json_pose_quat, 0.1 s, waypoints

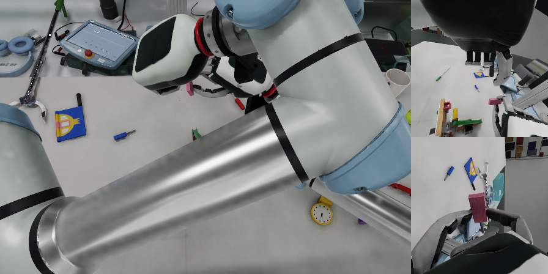R 678 -21 279, 19 87 -45, 14 43 89, 23, tips 25 109 203, 29 145 204, 11 102 144, -14 105 142, -31 108 141. L 627 6 377, 44 -17 -88, 2 98 -19, 25, tips -29 101 210, -31 140 211, -15 98 148, 10 103 143, 26 109 141. Camera 189 -13 804, 52 -6 -85, -5 -100 4
{"right": {"position": [0.678, -0.021, 0.279], "rotation": [0.043, 0.111, 0.844, 0.523], "gripper": 0.023, "thumb": [0.025, 0.109, 0.203], "index": [0.029, 0.145, 0.204], "middle": [0.011, 0.102, 0.144], "ring": [-0.014, 0.105, 0.142], "little": [-0.031, 0.108, 0.141]}, "left": {"position": [0.627, 0.006, 0.377], "rotation": [0.224, -0.013, 0.970, -0.093], "gripper": 0.025, "thumb": [-0.029, 0.101, 0.210], "index": [-0.031, 0.140, 0.211], "middle": [-0.015, 0.098, 0.148], "ring": [0.010, 0.103, 0.143], "little": [0.026, 0.109, 0.141]}}

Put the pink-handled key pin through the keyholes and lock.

{"right": {"position": [0.674, -0.011, 0.314], "rotation": [0.014, 0.184, 0.791, 0.583], "gripper": 0.000, "thumb": [0.025, 0.108, 0.203]}, "left": {"rotation": [0.224, -0.015, 0.970, -0.094], "gripper": 0.032, "thumb": [-0.028, 0.102, 0.209], "index": [-0.031, 0.139, 0.211], "little": [0.026, 0.109, 0.140]}}
